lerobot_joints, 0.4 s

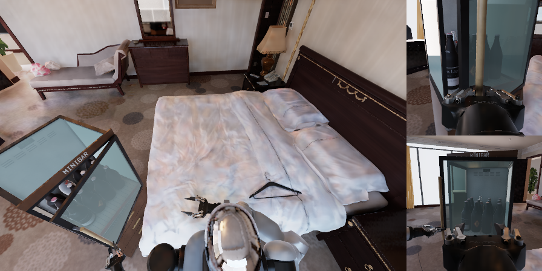R joints -41 55 -15 141 42 -36 -13, 247 167 408, 15 98 -12, 99 -15 1, 66. L joints 149 -78 -62 -122 -51 -34 -9, 104 573 209, 77 60 -21, 61 -79 0, 16. Camera -68 73 1261, 70 0 -72, 1 -100 1
{"right_j1.pos": -40.9, "right_j2.pos": 54.7, "right_j3.pos": -15.2, "right_j4.pos": 140.6, "right_j5.pos": 42.2, "right_j6.pos": -35.9, "right_j7.pos": -13.3, "right_grip.pos": 66, "left_j1.pos": 149.2, "left_j2.pos": -78.4, "left_j3.pos": -61.6, "left_j4.pos": -122.2, "left_j5.pos": -50.7, "left_j6.pos": -33.9, "left_j7.pos": -9.2, "left_grip.pos": 16}

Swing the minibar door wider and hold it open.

{"right_j1.pos": -32.6, "right_j2.pos": 60.9, "right_j3.pos": -24.5, "right_j4.pos": 138.6, "right_j5.pos": 44.9, "right_j6.pos": -38.3, "right_j7.pos": -8.6, "right_grip.pos": 65, "left_j1.pos": 151.2, "left_j2.pos": -81.1, "left_j3.pos": -57.5, "left_j4.pos": -124.8, "left_j5.pos": -45.5, "left_j6.pos": -35.8, "left_j7.pos": -7.7, "left_grip.pos": 0}
